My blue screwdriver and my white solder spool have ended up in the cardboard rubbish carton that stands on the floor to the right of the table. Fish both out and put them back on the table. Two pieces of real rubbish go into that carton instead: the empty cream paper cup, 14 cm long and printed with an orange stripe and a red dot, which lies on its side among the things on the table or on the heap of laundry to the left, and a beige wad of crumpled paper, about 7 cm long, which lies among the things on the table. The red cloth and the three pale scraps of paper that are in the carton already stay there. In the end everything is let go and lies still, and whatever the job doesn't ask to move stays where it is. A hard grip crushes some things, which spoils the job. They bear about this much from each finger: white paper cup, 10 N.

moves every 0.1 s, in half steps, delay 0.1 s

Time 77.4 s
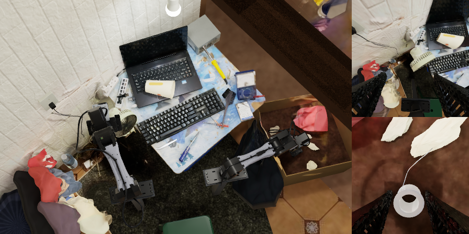C572 R669999411530594516547500412062 L419955396489585552598501520093

R495502495499502504488
R493502494499504504488
R493502494499504504488
R495502495499502504488
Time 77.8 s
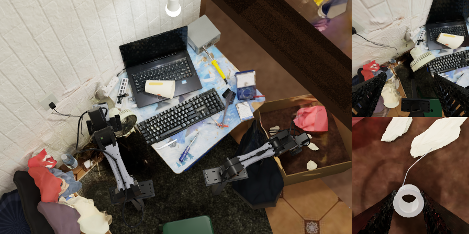C572 R669999411530594516547500412047 L419955396489585552598501520093

R495502495499502504488
R493502494499502504494
R495502495499502502494
R512482503501502498494
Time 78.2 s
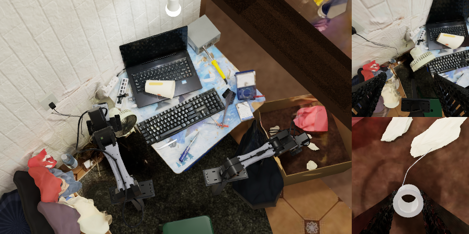C572 R669999411529594516547500412047 L419955396489585552598501520093

R528462510504502495504
R536424514502500492500
R541386517501498488500
R530342512497494487500
R541360517500494484500
